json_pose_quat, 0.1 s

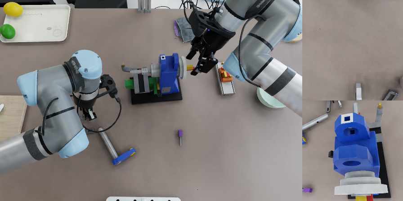R 559 -166 177, -24 40 -88, 97 9 -22, 73. L 422 227 53, -15 27 -95, -87 -50 0, 42. Camera 211 -16 774, 34 -2 -94, 0 -100 1
{"right": {"position": [0.559, -0.166, 0.177], "rotation": [0.231, -0.670, -0.702, -0.064], "gripper": 0.073}, "left": {"position": [0.422, 0.227, 0.053], "rotation": [0.081, -0.854, 0.496, 0.136], "gripper": 0.042}}

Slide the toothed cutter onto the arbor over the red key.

{"right": {"gripper": 0.072}, "left": {"position": [0.422, 0.226, 0.053], "gripper": 0.002}}
